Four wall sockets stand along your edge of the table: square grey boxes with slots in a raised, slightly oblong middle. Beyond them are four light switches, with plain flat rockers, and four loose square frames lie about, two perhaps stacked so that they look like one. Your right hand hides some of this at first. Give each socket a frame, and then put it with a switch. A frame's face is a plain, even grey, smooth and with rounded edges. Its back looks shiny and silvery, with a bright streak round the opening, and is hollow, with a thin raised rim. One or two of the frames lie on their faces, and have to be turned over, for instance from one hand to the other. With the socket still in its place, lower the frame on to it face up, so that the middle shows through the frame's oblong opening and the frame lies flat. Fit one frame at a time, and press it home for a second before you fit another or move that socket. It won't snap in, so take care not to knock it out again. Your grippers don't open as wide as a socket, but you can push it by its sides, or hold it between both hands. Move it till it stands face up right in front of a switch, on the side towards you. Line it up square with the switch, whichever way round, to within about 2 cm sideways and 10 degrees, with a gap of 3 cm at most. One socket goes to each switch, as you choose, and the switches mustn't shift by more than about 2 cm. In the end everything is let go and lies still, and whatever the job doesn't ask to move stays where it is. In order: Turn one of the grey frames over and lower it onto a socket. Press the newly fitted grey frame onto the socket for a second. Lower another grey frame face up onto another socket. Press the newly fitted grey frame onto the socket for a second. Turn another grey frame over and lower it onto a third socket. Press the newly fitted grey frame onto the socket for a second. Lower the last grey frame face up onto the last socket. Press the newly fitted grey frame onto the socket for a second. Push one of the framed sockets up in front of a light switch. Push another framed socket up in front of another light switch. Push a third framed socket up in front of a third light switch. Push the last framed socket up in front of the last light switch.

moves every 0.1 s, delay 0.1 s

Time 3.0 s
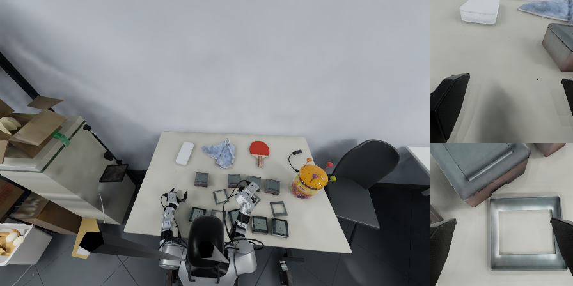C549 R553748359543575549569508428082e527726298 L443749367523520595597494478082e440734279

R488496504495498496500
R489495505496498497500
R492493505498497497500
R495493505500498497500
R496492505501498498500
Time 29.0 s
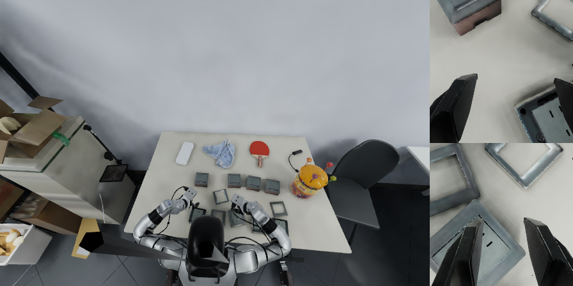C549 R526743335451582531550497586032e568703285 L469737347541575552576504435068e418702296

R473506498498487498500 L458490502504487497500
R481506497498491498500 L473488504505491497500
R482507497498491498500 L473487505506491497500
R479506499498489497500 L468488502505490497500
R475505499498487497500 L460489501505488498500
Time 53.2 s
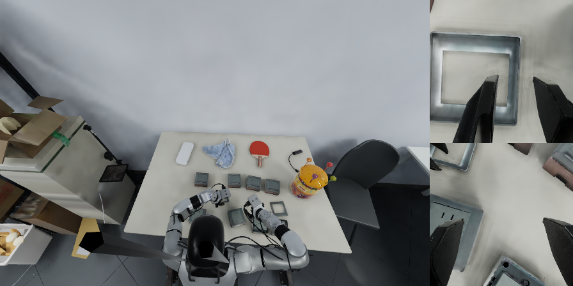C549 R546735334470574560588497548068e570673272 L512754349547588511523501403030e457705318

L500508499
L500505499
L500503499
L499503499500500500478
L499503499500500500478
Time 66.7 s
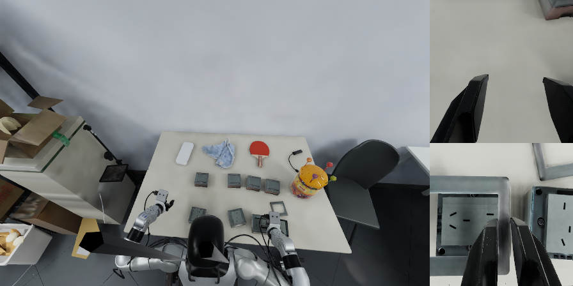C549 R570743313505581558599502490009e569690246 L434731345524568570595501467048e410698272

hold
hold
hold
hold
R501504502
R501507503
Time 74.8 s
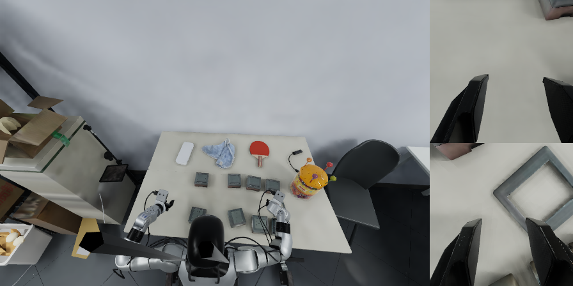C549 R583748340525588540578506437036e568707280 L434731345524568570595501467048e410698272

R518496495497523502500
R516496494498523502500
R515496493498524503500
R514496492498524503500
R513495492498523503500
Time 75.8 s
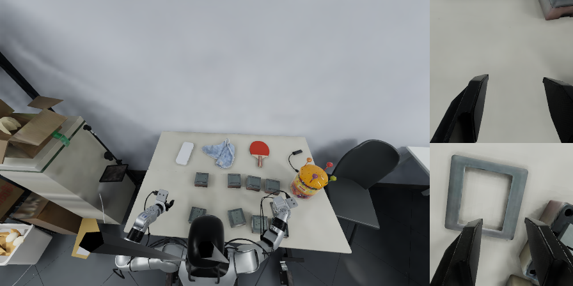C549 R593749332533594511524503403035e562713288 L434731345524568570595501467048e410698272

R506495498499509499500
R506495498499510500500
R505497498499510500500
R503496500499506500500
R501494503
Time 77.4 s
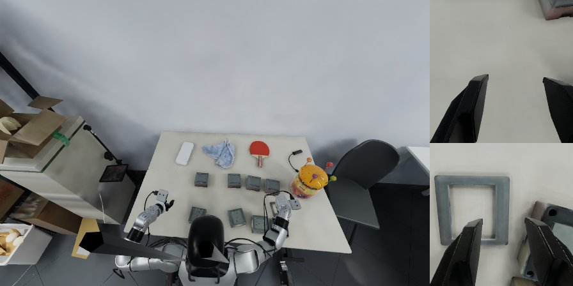C549 R596748330534594503508501400035e564710288 L434731345524568570595501467048e410698272

R502520500500502500500
R502519498
R502516498e492509504
R501514497e491509505
R501512497
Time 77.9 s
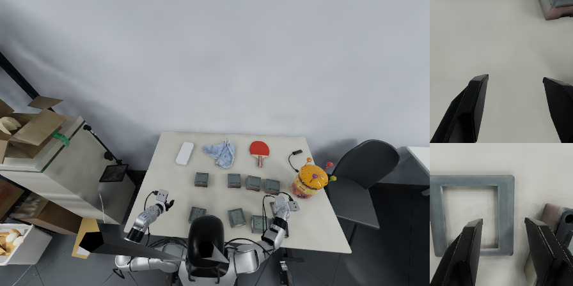C549 R596755330533594504507502400035e563711289 L434731345524568570595501467048e410698272

R504507497
R501508499
R500510499
R500509499
R499507499
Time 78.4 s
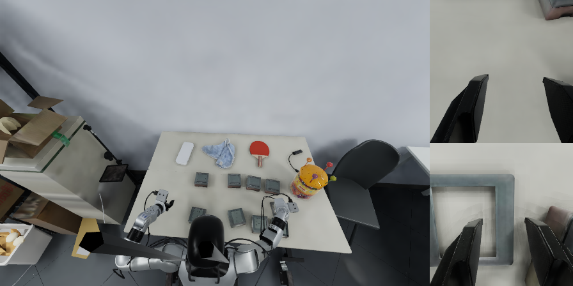C549 R596758330533594504506502400035e561713290 L434731345524568570595501467048e410698272

R499504499
R499503499499500499476
R500502499499500499476
R500502499499500499486
R500502499
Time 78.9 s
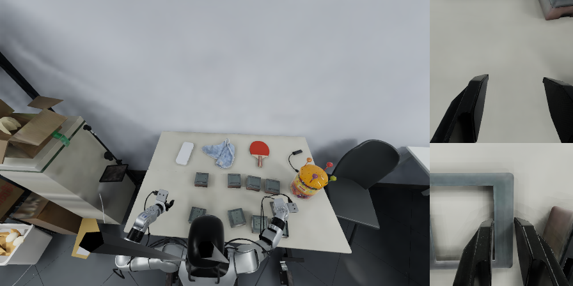C549 R596759330534594504506502400016e561713290 L434731345524568570595501467048e410698272

R499502499
R499502499
R499502499499500501506
R499502499
R499502499
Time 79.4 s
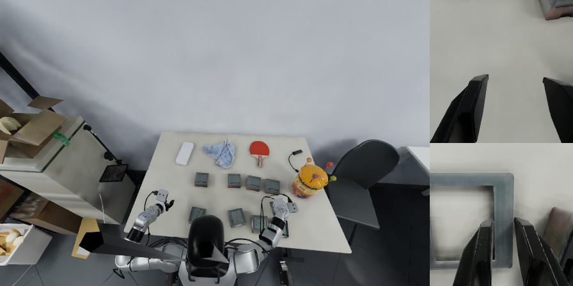C549 R596759330534594503506501400016e561713290 L434731345524568570595501467048e410698272

hold
R499502499
R499502499
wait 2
R499493500
R499485501
R501467512500495500500
R503451524503492500500
R505459523502485500500
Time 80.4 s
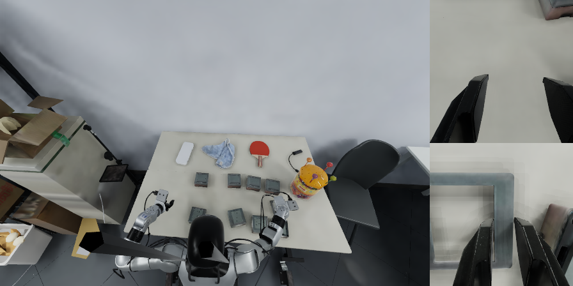C549 R596752333534594504509501400016e561711292 L434731345524568570595501467048e410698272

R503479514499481501500
R502494504498477501500
R502498498498477500500
R502500492499476500500
R502499489500476500500
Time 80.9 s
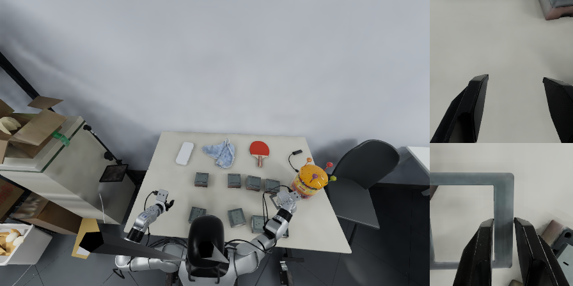C549 R597744337531594513537501407016e564700295 L434731345524568570595501467048e410698272

R501497485500476499500
R499495486502476500500
R497493486503475501500
R497491486504475502500
R497492483503475501500
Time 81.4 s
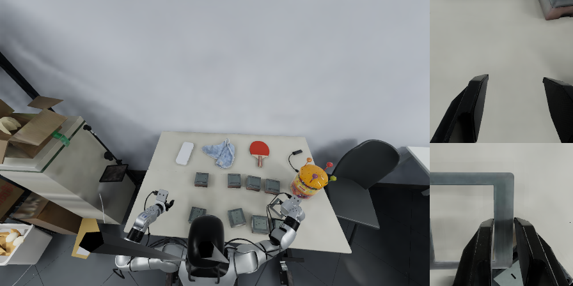C549 R598746328525595521567499426016e569699286 L434731345524568570595501467048e410698272

R499492481502476500500
R498492481503476500500
R499490481503477500500
R499490492504485500500
R499488498506486500500
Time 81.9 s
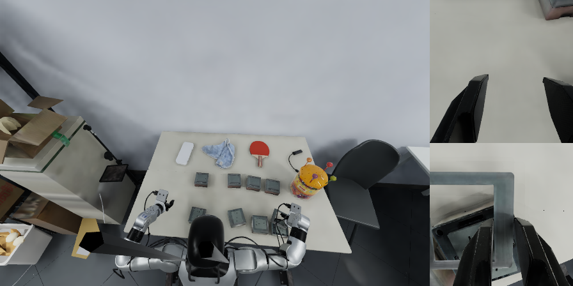C549 R597746315514596525588499452016e573695273 L434731345524568570595501467048e410698272

R499490497505486501500e502479484
R503490491504486499500e501477482
R501488503506490499500
R499489506506492500500
R502488505505493499500
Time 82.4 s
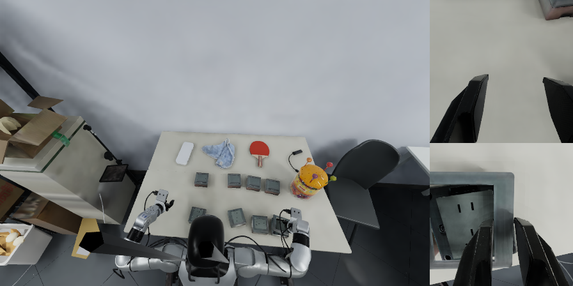C549 R596746310507596528595502468016e573688265 L434731345524568570595501467048e410698272

R504490499503492498500
R503491499504492498500
R503490500504492498500
R503491501504493499500
R504491503504496499500
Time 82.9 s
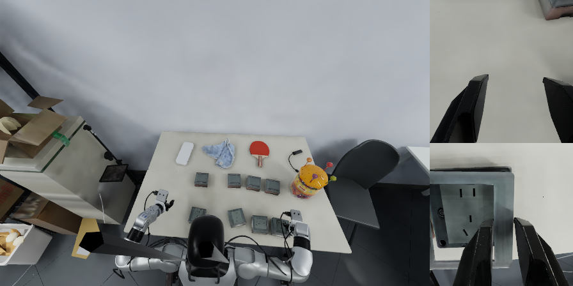C549 R596745307504595530598503479016e573687262 L434731345524568570595501467048e410698272

R504493504504498499500
R503494504503500499500
R503495503
R503495503
R504495503
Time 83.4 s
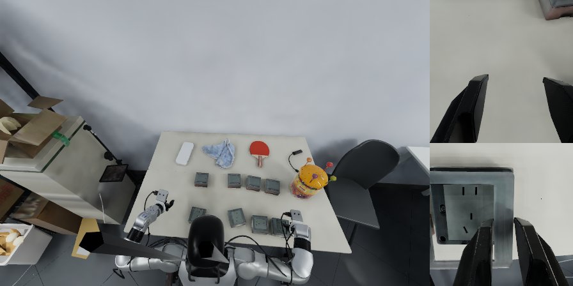C549 R596744307503595532598503483016e573686261 L434731345524568570595501467048e410698272

R503496502
R503497501
R501498501
hold
hold
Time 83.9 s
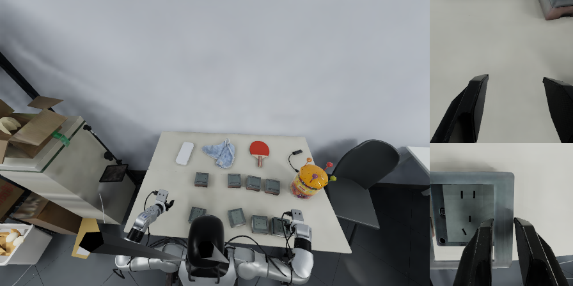C549 R597743308504594533598502482016e573686261 L434731345524568570595501467048e410698272

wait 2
R500504502
R500507503
R500510503
R500511501
R500508500
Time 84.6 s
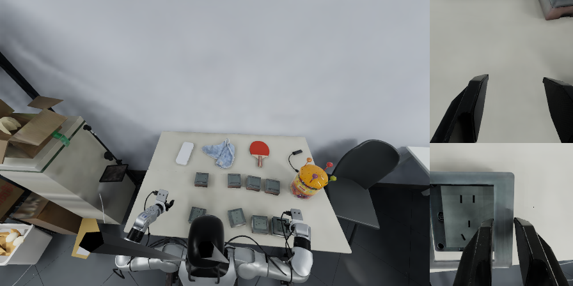C549 R597745309504594533598502482016e573687262 L434731345524568570595501467048e410698272

R500508500
R500509500
R499509500
R499507499
R499504499
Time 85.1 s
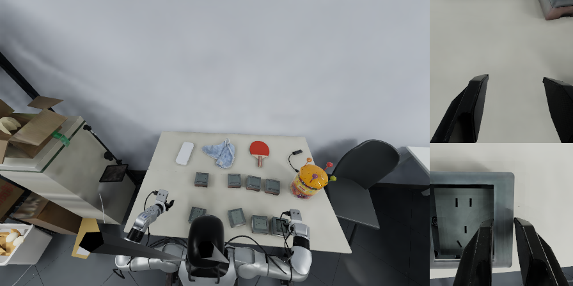C549 R597748309504594533598502483016e573688263 L434731345524568570595501467048e410698272

R499502500
hold
R499502500
hold
hold
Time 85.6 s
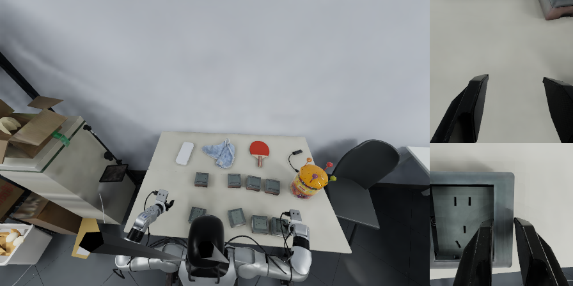C549 R597748309504594533598502482016e573688263 L434731345524568570595501467048e410698272

hold
R500500500501500500514
R500500500501500500506
hold
hold
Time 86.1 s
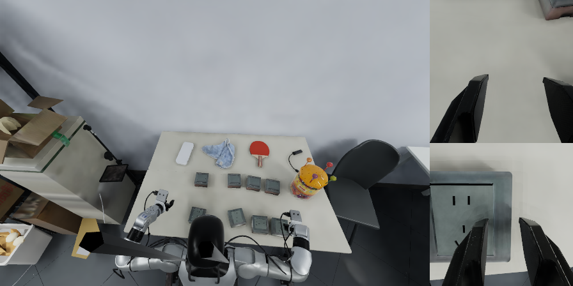C549 R597749309504594533598503482023e573689263 L434731345524568570595501467048e410698272

hold
hold
hold
R498496500500500500517
R495491500500500500517
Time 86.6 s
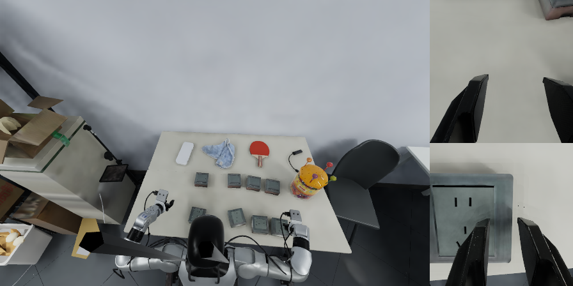C549 R597748309504594534598503482025e573689262 L434731345524568570595501467048e410698272

R488492501499500500523
R482495503500500500514
R485498503500500501507
R485500501500500501512
R487500501500500500512
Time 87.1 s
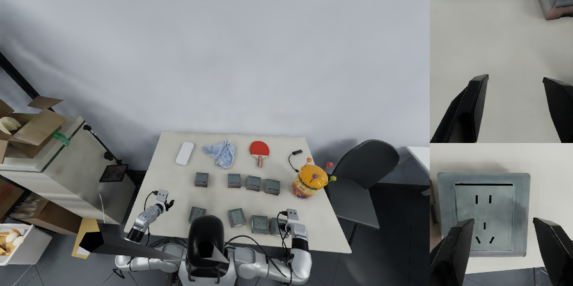C549 R593747310504594533598502482053e573689261 L434731345524568570595501467048e410698272

R485500503501499500507
R490503502
R495506501
R498508500
R498510499
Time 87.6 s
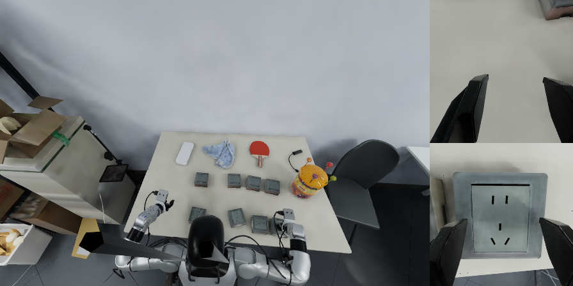C549 R589747310504594534598502482062e573691260 L434731345524568570595501467048e410698272

R499509499
R499508499
R499508496
R499508494
R499507493497501501500
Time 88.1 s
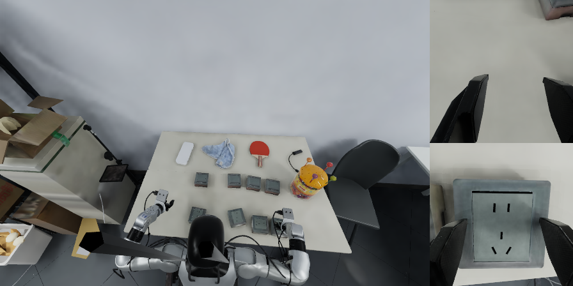C549 R589749312505593536599501483062e573692260 L434731345524568570595501467048e410698272

R499507493497501501500
R499507493497501501500
R498507493497501502500
R498507493497501502500
R498507493497500502500
R499507492497500501500
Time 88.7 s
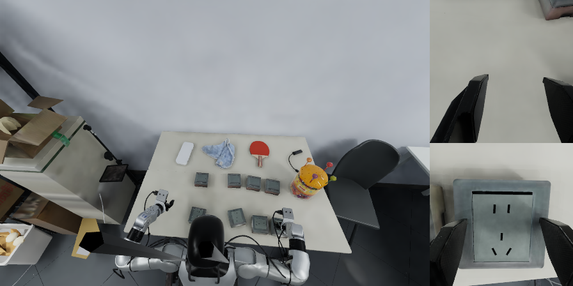C549 R589749312505593536599501483062e573692261 L434731345524568570595501467048e410698272

R499507492497501501500
R499507493497501501500
R499506494497501501500
R498507492497501502500
R498507492497500502500
R498507492497500501500
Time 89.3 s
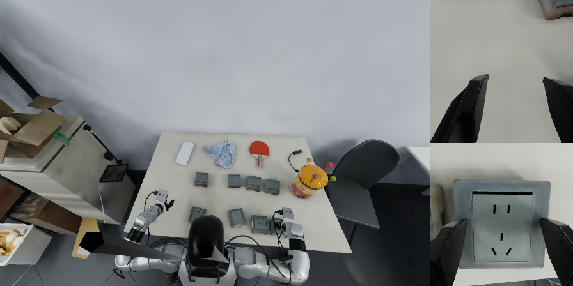C549 R589749313505593536599501483062e573692260 L434731345524568570595501467048e410699273

R499506493
R499506494
R499506494
R499500493497501501500 L512502500501493502500
R499494492497501501500 L524505501503486505500
R497489487501501501500 L539509497503483505505
R495486486506500500500 L541514492502482505505
R495487486514500498500 L542517486503486503506
R496491484516499496500 L542519480504490501500
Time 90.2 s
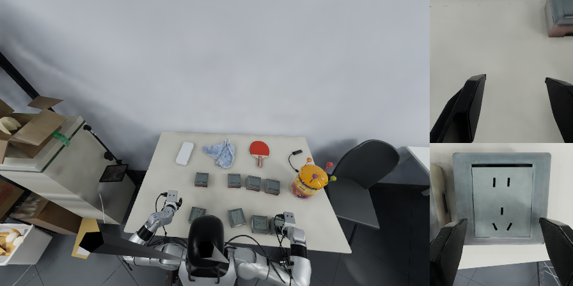C549 R587747306504593537598503481062e571692254 L445732347502562579599509490053e413707278

R498494485516499495500 L536516481505494501500
R497494485516498495500 L532510478509500499500
R496495482517499495500 L530508474511505496500
R497496483514499496500 L525505476510507495500
R498496493509498496500 L525500477512511492500
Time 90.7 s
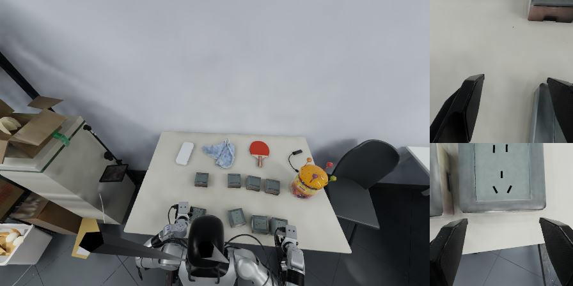C549 R586747297510582556598504478062e562697237 L458739337499556583600506497055e420720274

R499497500503497497500 L524500474511514490500
L523500470512516487500
R499501498 L523495474513517486500
R499501498 L517494484510512490500e495481480
R499501498 L515494485508512490500e495484489
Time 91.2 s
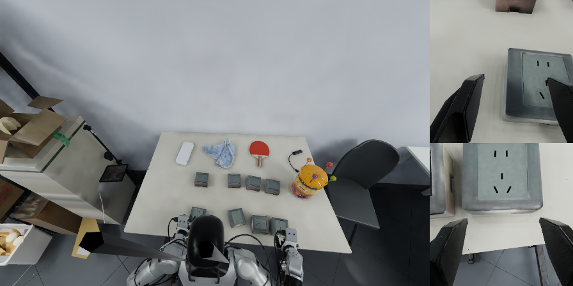C549 R586745297511578562598502480062e559698233 L463742325521544587598494480055e419715255

R499501498 L515498482505511490500
R499501498 L513501479504510489500
L511498486503507492500
L510498488502506493500
L510499487501506494500
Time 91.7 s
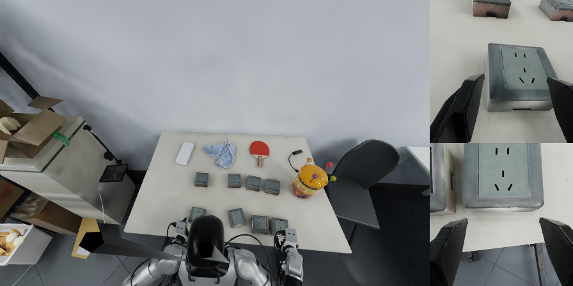C549 R585745296511579561598501481062e559698233 L466742320536534587593486466055e418710251

L509501486501506494500
L509501486501506494500
L509501487501506494500
L509501486501505494500
L508501488500504494500
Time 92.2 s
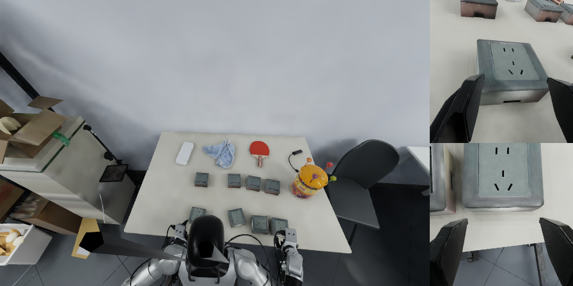C549 R585745296511579561598501481062e559698233 L467742316545529585589482459055e418709250

L507500490499503495500
L507500493498502496500
L506500493498501497500
L505501494498500497500
L505500494498500497500
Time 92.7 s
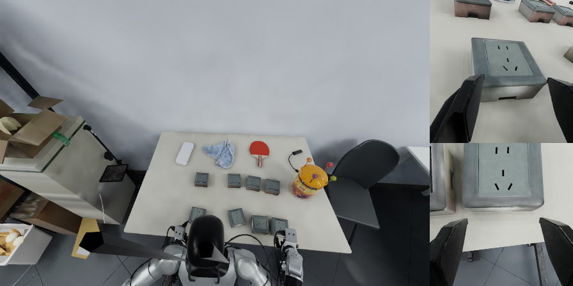C549 R585745296511579561598501481062e559698233 L468742315548527584588481456055e419708249

L505500496
L503499497
L502499499
hold
hold
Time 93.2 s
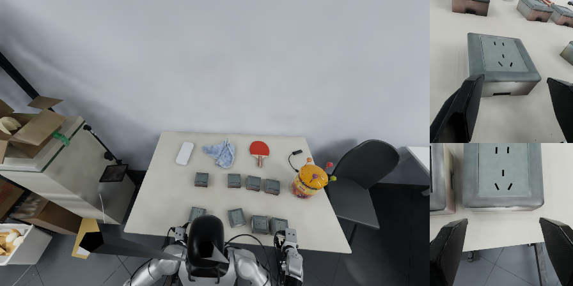C549 R585745296511579561598501481062e558698233 L469743313548528583587478457055e419708248

hold
R501512500 L501502499494496502500
R502524499 L502505498489491505500
R503526501 L503508496484488507500
R502522502 L503510495483487507500
R502513508 L502516495486490506500
R502506513 L502524495488492504500
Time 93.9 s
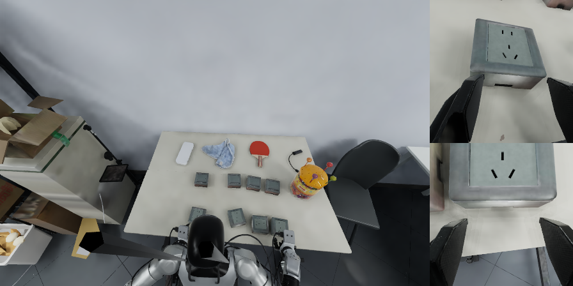C549 R586754296510579561598502481062e559702234 L470745313533544584594480473055e420710248

R506501518500494500500 L501524498493496502500
R508500519500487500500 L500522500496499502500
R510500522500481500500 L500514506
R510499524501478499500 L502507511
R509499527501478499500 L505504517498495500500
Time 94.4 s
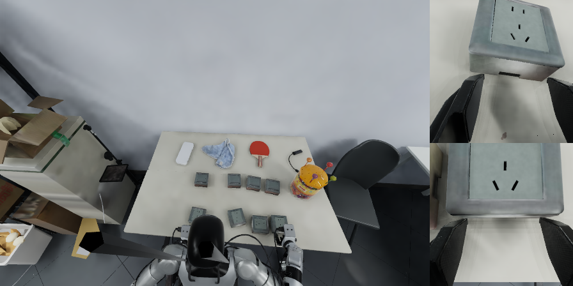C549 R588755304500579562600502497062e564702242 L471751315528550582596481478055e424717249

R507500527501478499500 L505504521498489500500
R504501528500481499500 L507504524498486500500
R501501528499484499500 L507505523497486500500e523529523
R496501527499495499500 L505505524497487501500e522525525
R492501526499505499500 L504506524497488501500
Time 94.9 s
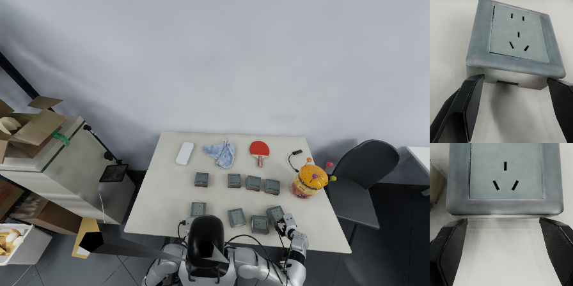C549 R590755317484578560597502524062e570703255 L474751325514549586598480495055e432728256

R488500526499515500500 L501506525497491501500
R485497529501520501500 L499505527498494501500
R486497528501522501500 L495504528498500501500
R488496527501523501500 L494504528498504501500
R492494527501521500500 L493503526499508500500
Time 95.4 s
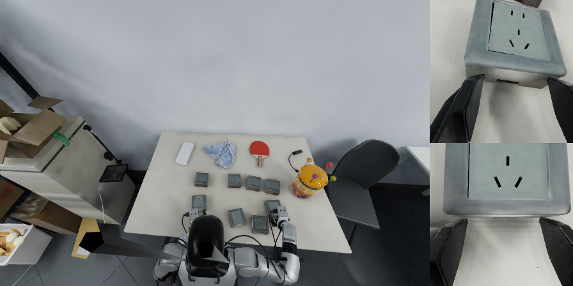C549 R586756327498579561600502501062e569708261 L475752337507551586598481503055e439734266

R494495524500517500500 L494502524499508500500
R496495520500513500500 L495501520499507499500
R498496514500508500500 L497500514499505499500
R499497507500504500500 L497500512500503499500
R500495505 L498498512
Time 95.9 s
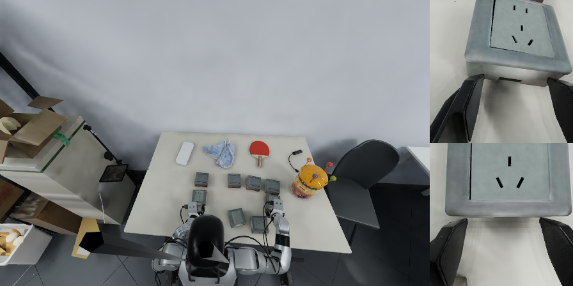C549 R584756335511580559598501479062e567714269 L474753345516552584598482493055e435732273

R498494506 L498498513501501500500
R498494507 L498498513500502500500
R497493507503499500500 L497498513
R498495505 L497497513500501499500
R499496504 L497497511
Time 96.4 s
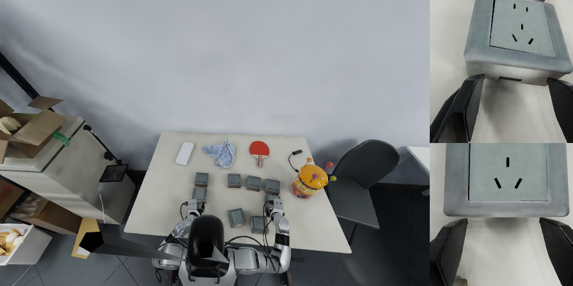C549 R584756335512580559598501479062e567714270 L474753348519553583598482490055e435732276

R500497503 L497497508
R500497502 L498497506
R500498501 L498497505
L498496505
L498497504
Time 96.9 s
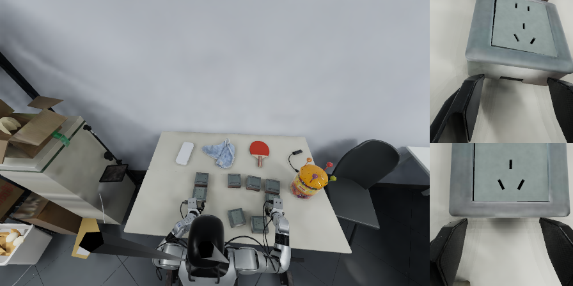C549 R583755336512579560598501479062e567714270 L473753350519553583598481489055e435732278

L499498503
hold
hold
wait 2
R499491492 L500492493
R498482485 L499485486
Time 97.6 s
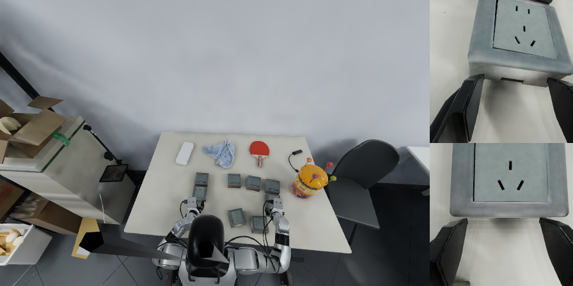C549 R584755336512579560598501479062e566714269 L473753351519552583598481490055e434732278

R489471475503499502500 L497475483503503502510
R482465470507498504500 L494471485505504504510
R476474467512497506500 L491474488508505506521
R474485468513497506500 L490481490508505507516
R475493469514497506500 L488485492509505508509
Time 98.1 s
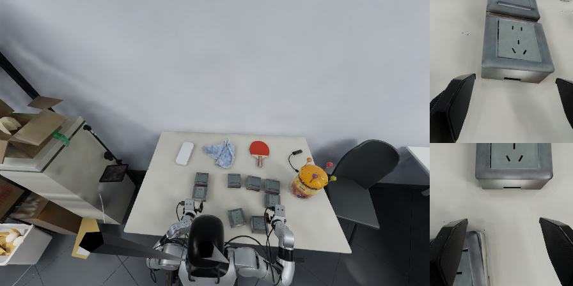C549 R578745323509575565598506480062e565714257 L470743345519548586598487485075e429729275

R483493483511498503500 L492488496507503505500
R484494481511498502500 L492489495508503505500
R483498475511498503500 L490488495508503506500
R480501468511498504500 L487487494509504508500
R486497480509498502500 L491488496508503505500
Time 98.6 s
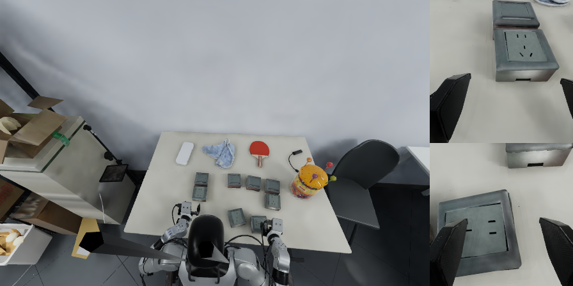C549 R569744313502563578597516484062e554715239 L465739343520541589598497479080e424724270

R486499484508498502500 L496493498505501502500
R486503483506498502500 L499496500
R487506481505499503500e476490480 Le496496502
R488504485504498502500e482489485 Le495495502
R490504487503498503500 L500501498
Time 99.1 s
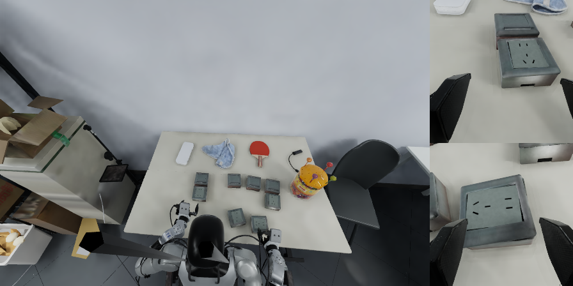C549 R563743306499552585597520489062e542713229 L464736342521535591597501477080e421722268

R492505488502500503500 L500503498
R493506488 L499502499
R493506488500500502500
R493506488500500502500
R493506488501500502500
